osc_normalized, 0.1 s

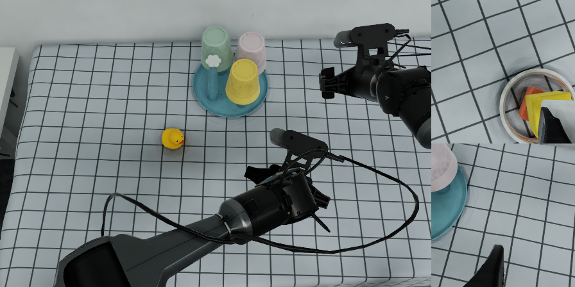R 457 -249 183, 64 6 -77, 9 -100 -1, 82. L 270 -120 122, 38 -20 -90, -46 -89 0, 26. Camera 34 29 845, 41 -3 -91, -7 -100 0

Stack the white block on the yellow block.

[0.000, 0.000, 0.000, 0.000, 0.000, 0.000, -0.66, 0.000, 0.000, 0.000, 0.000, 0.000, 0.000, 0.57]
